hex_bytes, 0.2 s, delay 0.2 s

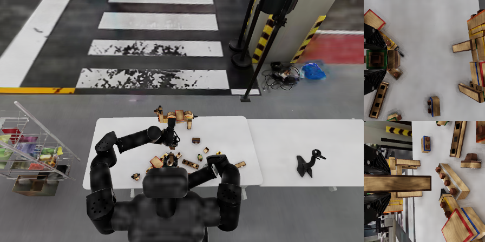R -49 1223 479, 8 49 87, -100 0 9, 31. L -49 1200 565, 3 97 25, 100 -1 -9, 31. Camera 1429, 1 85 53, 100 -2 0

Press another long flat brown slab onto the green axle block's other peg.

7E780180B8007F97F9D42800800800800800800D58
